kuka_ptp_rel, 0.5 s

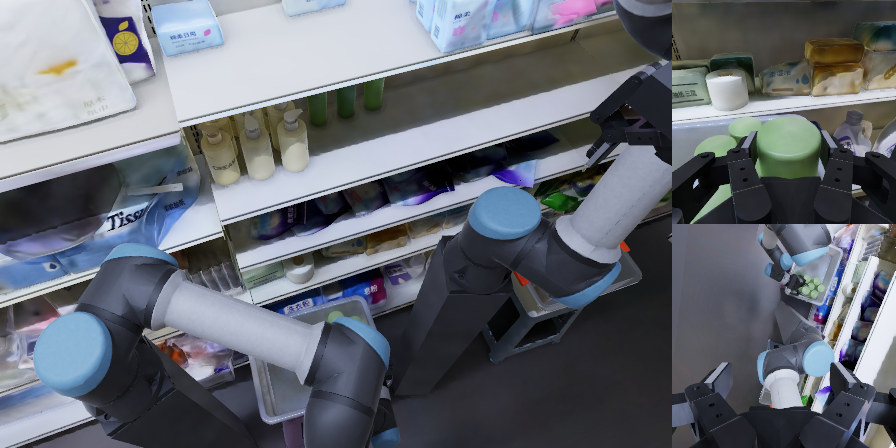R joints -132 -112 66 -40 -95 14, -196 -268 602, 10 -2 -99, 96 27 9, 85. L joints -236 9 75 -121 -31 -148, 27 -153 -436, 93 -18 -31, -19 -98 0, 51. Camera -327 66 939, 49 -17 -85, -34 -94 0

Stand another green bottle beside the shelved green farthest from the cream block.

L: PTP_REL {A1 -1.25, A2 -3.14, A3 8.62, A4 -11.22, A5 3.95, A6 6.52}
L: GRIP(11.3)
